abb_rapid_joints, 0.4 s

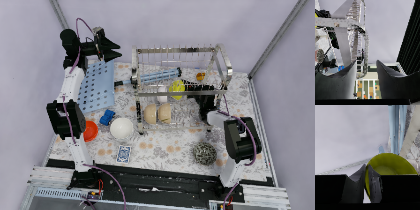R joints 16 109 58 40 -4 102, 510 -107 179, 92 34 -18, -24 14 -96, 8. L joints 9 116 110 20 84 -107, 462 209 411, 27 -96 3, 4 4 100, 37. Camera -123 6 954, 52 2 -85, 8 -100 2
T_ROB_R: MoveAbsJ [16.1,109.3,58.3,40.3,-3.9,101.9], vmax, fine, tool0;
T_ROB_R: g_MoveTo 8.1;
T_ROB_L: MoveAbsJ [9.1,116.1,110.4,19.7,83.9,-106.7], vmax, fine, tool0;
T_ROB_L: g_MoveTo 37.5;

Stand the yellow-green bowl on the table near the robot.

T_ROB_R: MoveAbsJ [16.0,108.8,58.3,41.7,-3.5,101.8], vmax, fine, tool0;
T_ROB_R: g_MoveTo 0.0;
T_ROB_L: MoveAbsJ [8.5,115.4,109.9,23.1,84.6,-108.5], vmax, fine, tool0;
T_ROB_L: g_MoveTo 37.7;
